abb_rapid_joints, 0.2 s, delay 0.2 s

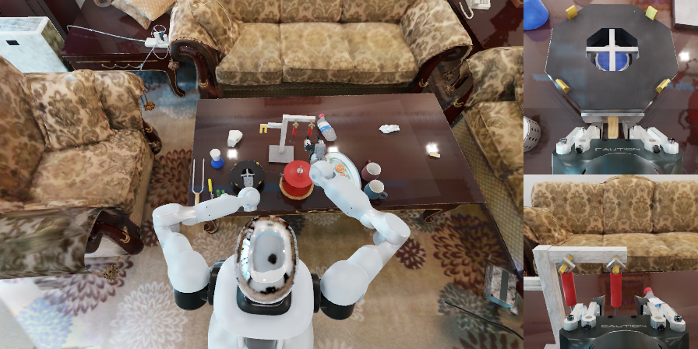R joints 2 48 -41 85 80 -11 36, 765 -206 288, 93 3 -38, 3 -100 0, 43. L joints 5 -59 54 -90 -114 9 -68, 539 104 37, 46 7 -88, 15 -99 0, 29. Camera -91 8 1405, 48 2 -87, 6 -100 1
T_ROB_R: MoveAbsJ [1.8,47.5,-41.3,84.5,80.2,-10.9,36.5], vmax, fine, tool0;
T_ROB_R: g_MoveTo 42.7;
T_ROB_L: MoveAbsJ [4.7,-58.5,53.7,-89.8,-113.9,9.1,-67.8], vmax, fine, tool0;
T_ROB_L: g_MoveTo 28.8;

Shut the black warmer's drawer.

T_ROB_R: MoveAbsJ [1.9,47.6,-41.2,84.5,80.2,-10.9,36.4], vmax, fine, tool0;
T_ROB_R: g_MoveTo 42.1;
T_ROB_L: MoveAbsJ [4.2,-57.6,53.1,-92.4,-114.5,8.9,-69.8], vmax, fine, tool0;
T_ROB_L: g_MoveTo 28.6;
